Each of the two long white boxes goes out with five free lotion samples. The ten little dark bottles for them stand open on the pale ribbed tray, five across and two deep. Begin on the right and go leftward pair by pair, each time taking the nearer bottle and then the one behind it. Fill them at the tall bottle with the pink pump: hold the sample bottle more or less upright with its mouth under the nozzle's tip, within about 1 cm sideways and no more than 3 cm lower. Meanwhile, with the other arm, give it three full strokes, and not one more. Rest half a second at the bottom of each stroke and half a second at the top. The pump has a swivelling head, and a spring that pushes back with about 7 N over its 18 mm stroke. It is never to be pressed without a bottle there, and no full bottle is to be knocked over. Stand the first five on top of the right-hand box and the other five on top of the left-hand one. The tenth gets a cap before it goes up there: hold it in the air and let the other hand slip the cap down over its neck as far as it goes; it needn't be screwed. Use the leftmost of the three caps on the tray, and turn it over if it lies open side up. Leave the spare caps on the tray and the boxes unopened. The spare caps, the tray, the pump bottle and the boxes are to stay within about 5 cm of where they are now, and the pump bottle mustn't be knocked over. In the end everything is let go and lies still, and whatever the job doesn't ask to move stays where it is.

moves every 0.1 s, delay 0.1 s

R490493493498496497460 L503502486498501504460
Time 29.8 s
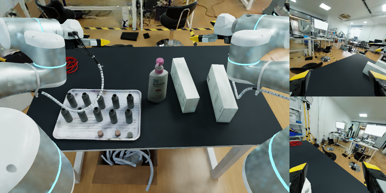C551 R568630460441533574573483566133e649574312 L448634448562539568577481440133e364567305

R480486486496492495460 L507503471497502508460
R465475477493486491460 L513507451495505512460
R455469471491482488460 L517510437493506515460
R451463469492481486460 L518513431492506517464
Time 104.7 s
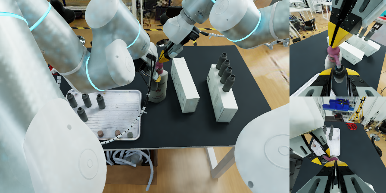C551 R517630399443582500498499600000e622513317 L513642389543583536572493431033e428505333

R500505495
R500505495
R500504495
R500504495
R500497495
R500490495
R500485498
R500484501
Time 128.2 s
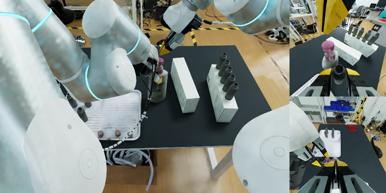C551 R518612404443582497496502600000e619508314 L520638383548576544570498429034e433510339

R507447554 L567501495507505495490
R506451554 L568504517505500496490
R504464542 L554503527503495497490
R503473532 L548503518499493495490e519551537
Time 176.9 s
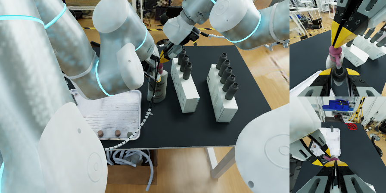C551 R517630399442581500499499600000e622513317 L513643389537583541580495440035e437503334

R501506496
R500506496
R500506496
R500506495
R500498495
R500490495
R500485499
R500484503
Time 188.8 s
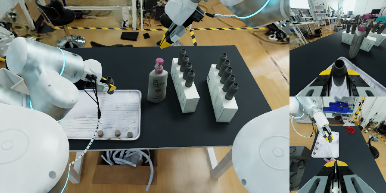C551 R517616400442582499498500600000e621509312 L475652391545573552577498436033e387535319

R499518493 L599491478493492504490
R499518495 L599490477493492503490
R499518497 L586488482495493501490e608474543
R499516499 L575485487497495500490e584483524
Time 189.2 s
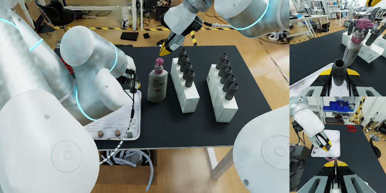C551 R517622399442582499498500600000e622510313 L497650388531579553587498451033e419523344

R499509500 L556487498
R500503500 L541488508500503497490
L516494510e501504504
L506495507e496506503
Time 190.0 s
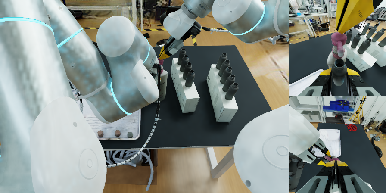C551 R517625398442582499498500600000e622511315 L512646390532579552587497452033e435520349

hold
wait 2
R500509499
R500518497
R499518494
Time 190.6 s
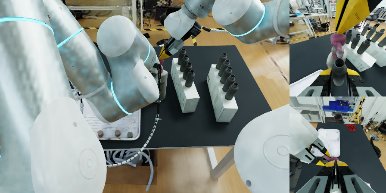C551 R517627399442581500498499600000e622512316 L513646390532579552587497452033e434521350

R499514494 Le488516508
R499510496 Le485521510
R499509497 L507502495
R499506497 L500503497
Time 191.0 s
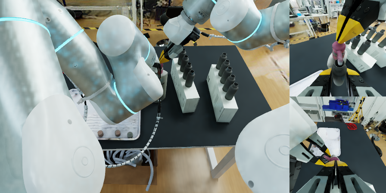C551 R517630399442581500498499600000e622514317 L513646390533579552587496452033e432525351

R499505496 L497501500e494509504
R500505495 L498500500e494509504
R500505495
R500505495
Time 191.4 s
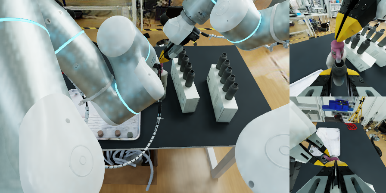C551 R517630399442581500498499600000e622514318 L513646389532579552587496452033e431526352

R500505495
R500498495
R499490495
R499485499 Le492513505
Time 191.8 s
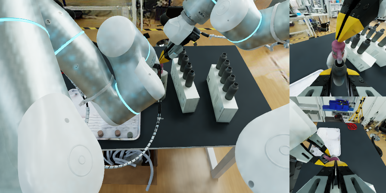C551 R517628398442581499498500600000e622513316 L512646390532579553587497451033e430528353

R499483503 Le490516506
R500490502 L504501498
R499496501
L498500502
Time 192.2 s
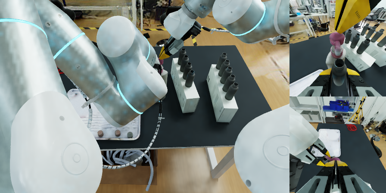C551 R517625399442582499498500600000e622512315 L513647389532579552587496451033e429530353

L499499502
hold
hold
R499509498
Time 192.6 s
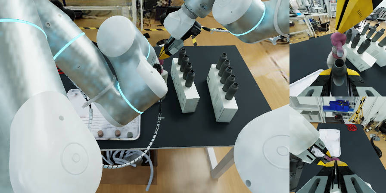C551 R517624399442582499498500600000e622512315 L512646389532579552587497452033e428530353

R500518497
R500519495
R500515495 Le495510504
R500511496 Le494512504
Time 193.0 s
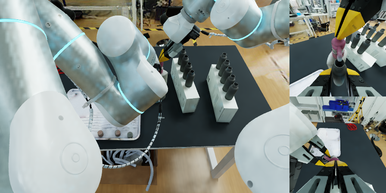C551 R517629399442581500498499600000e622513317 L512646390532579553587498451033e428531354

R501509496 L502502498
R501506496 L499502499
R501505496
R501505496
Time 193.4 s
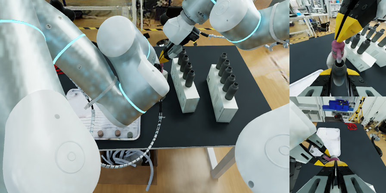C551 R517630399442581500498499600000e622514318 L512646389532579552587497452033e427533354

R500505496
R501505496
R501505496
R501498496
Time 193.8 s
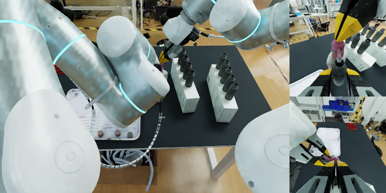C551 R517630399442581500498499600000e622513317 L512646389532579552587497452033e427534355

R501490496
R500485499
R500484503
R500492502 Le497505502
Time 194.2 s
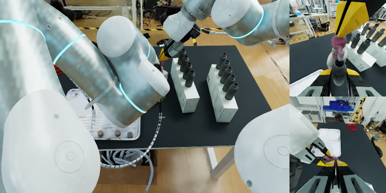C551 R516625398442582499498500600000e622512315 L512646390532579553587497452033e427534355

R501497501 Le497505502
hold
hold
hold
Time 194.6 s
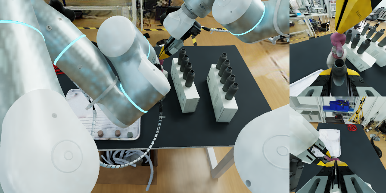C551 R517625399442582499498500600000e622512316 L512646389532579552587497452033e426535355

hold
R500509498
R500518497
R500519495
R500515495
R500511496
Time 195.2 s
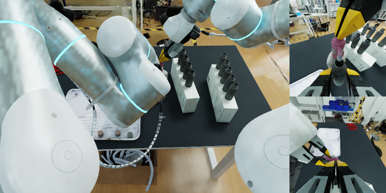C551 R517629399442581500498499600000e622513317 L512646389532579552587497452033e426536355

R500509497 Le497507502
R500507497 Le497507502
R500505497
R500505496
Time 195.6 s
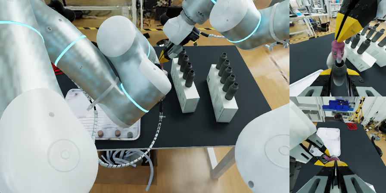C551 R517630399442581500498499600000e622514318 L512646389532579552587497452033e425537356

R500505496
R500505496
R500505496
R500505496
R500505496
R500505496
R500505496
R500498496
R500490496
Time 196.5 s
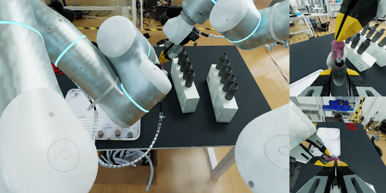C551 R517630398442581499498500600000e622513317 L512646389532579552587497452033e425537356

R500485499
R500484503
R500491502
R500497501
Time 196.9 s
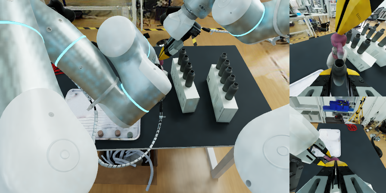C551 R517624398442582499498500600000e622512315 L512646389532579552587497452033e425537356

hold
hold
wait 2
L492500486501507499490
L484500472502513498490
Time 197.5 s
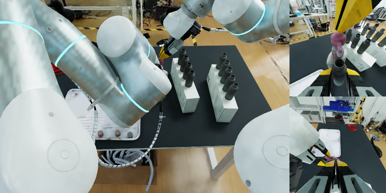C551 R517624398442582499498500600000e622511314 L514645388536577552585496447033e419537352

R493489491500502503540 L450505474502517498490e423495456
R486477482500504506540 L427507484502520498490e392493421
R467480469501505511530 L402509501502517498490
R453491462502506514510 L396505512503515497490
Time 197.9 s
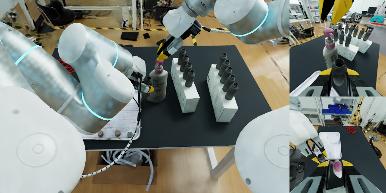C551 R511618395436577505505498600038e625515314 L500647378558573536558494419033e394534330

R446519455500506515500 L395498521505514496490
R446539458499506515500 L395493524506514496490
R449551455498506513500 L399493525506514496490
R451553453498506512500 L402494524506514497490e489494435
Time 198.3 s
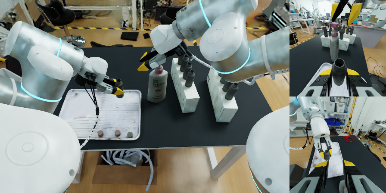C551 R492627383423561517518497598039e625531328 L471647380574565517528494404033e373527292

R454554451495514504500 L422497521505509499490e492502462
R457556450492522496500 L439499519504505500490
R453556442493522492500 L470499508502503500490
R454558443493523492500e332557566 L486500506
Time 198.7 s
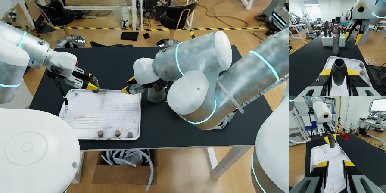C551 R477649369434563540553502585039e588555358 L448647385577563512516499401033e371526280

R451558440492525493500e334580539 L498500500
R450559438492526493500e345589510
R451556441493526493500e362582487
R453551443494524494500e384570471
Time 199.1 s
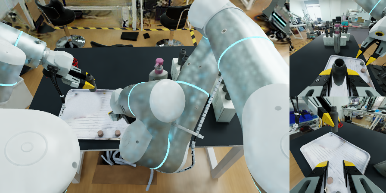C551 R466668354458572555580501559039e544574367 L448647385577563512516499401033e371526279

R463536458496516496500
R476523474497511497500
R487510488499505499500
R493502495
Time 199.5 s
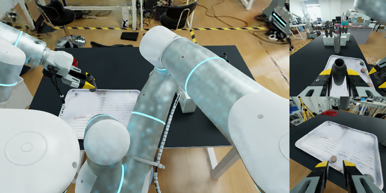C551 R456679342472577557590500544039e519590360 L448647385577563512516499401033e371526279

hold
hold
hold
R498507505500500500496
R497515509
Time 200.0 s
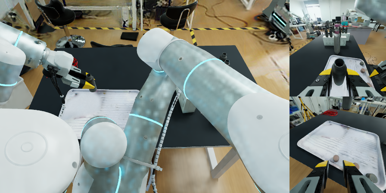C551 R455680343471577557590501545037e517591359 L448647385577563512516499401033e371526279

R497517511
R497515510
R496512508
R496511507
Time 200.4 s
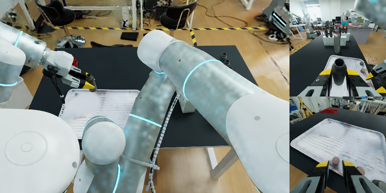C551 R454685347471577557590500544036e518592359 L448647385577563512516499401033e371526279

R497506504500500500472
R499502501500500500472
R500500499500500500485
R500500499500500500486
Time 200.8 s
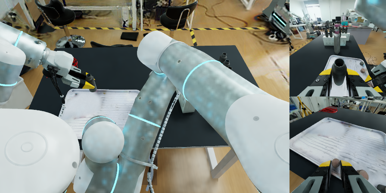C551 R453687348472577558590500544023e518592359 L448647385577563512516499401033e371526279

R500500499500500500486
R500501499500500500486
R502485502
R504469505
R507461511501487503490
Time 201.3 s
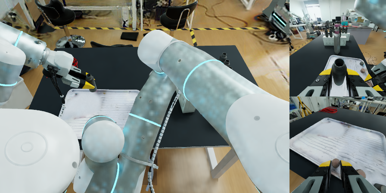C551 R454680349469576557588500548023e525587362 L448647385577563512516499401033e371526279

R511463516502474504490
R524471522504467504490
R523472523504464505490
R528474524505464504490
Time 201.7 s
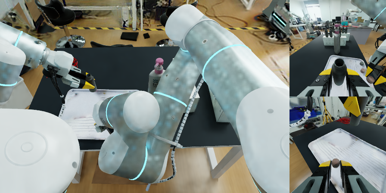C551 R457668352438570534551503586023e553569366 L448647385577563512516499401033e371526279

R527471526505466505490
R533465531501473501490
R537457539498480498490
R529437537492487499490 L514504493
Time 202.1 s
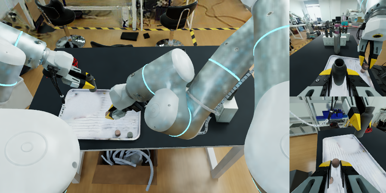C551 R466658358429570505513506599023e586545359 L448647385577563512516499401033e371527280

R530431538490491497490 L528508485
R525433537494492496490 L548512473
R523440535495493496490 L558515466
R510459527496494497490 L554512468
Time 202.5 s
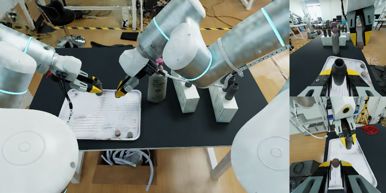C551 R477634368435574482499523597023e603518339 L463651377576564514518500402033e370530282

R499472526498497498490 L545507474
R487492511497496498490 L532499486
R481503505497496499490 L528492491
R485505500497497499490 L517493497
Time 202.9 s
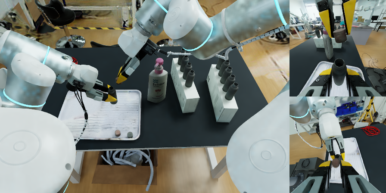C551 R474631373438575477496526596023e602513336 L474651372577563512517499401033e369532286

R493501499 L508496499e499503502
R498498502e502503501 Le498503499
Re504503501 L499500502
L498500502
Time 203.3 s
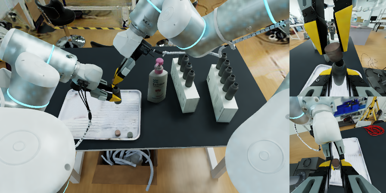C551 R472631372438575475495528596023e599514339 L476650372577563512516499401033e369532287

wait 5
R500502500
R499503500501500500490
R498504500
R498504498502500500490
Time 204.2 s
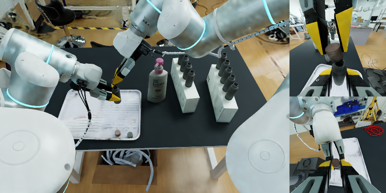C551 R472632373438575476495527596023e599515339 L476650372577563512516499401033e369533287

R499503498
R500504497
R500505500
R500506500e502507505
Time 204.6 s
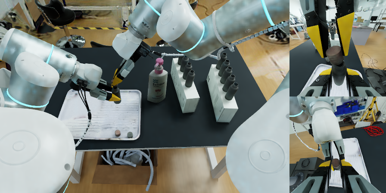C551 R472634372438575477495526596023e599516340 L476650372577563512516499401033e369533287

R500505500e503507504
R500504501
R500504501
R500503500
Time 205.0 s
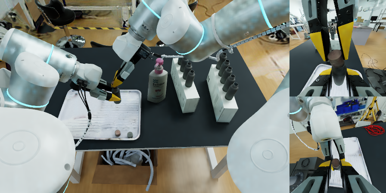C551 R472635372439575476495526596023e599517341 L476650372577563512516499401033e369533287

R500502499
R500501497
R500501495
R500500494
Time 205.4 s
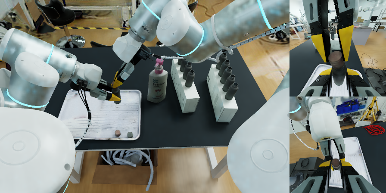C551 R472636371438575477495526596023e599517341 L476650372577563512516499401033e369533287

R501500496
R500501497
R500502498
R500504499
